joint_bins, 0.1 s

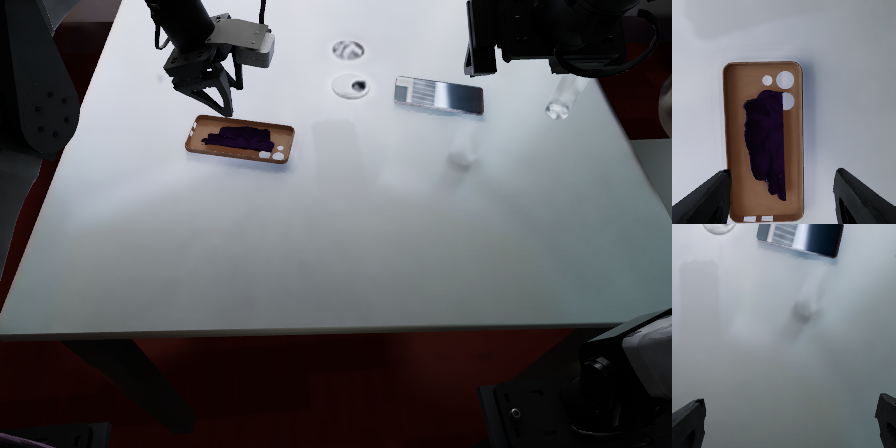R joints 19 76 78 -65 9 16, 299 -239 263, 47 -1 -88, -1 -100 1, 88. L joints -21 147 144 -85 21 82, 441 73 111, -11 -35 -93, -97 24 2, 53. Camera -88 3 566, 55 -10 -83, -10 -99 5

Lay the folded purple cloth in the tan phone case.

done
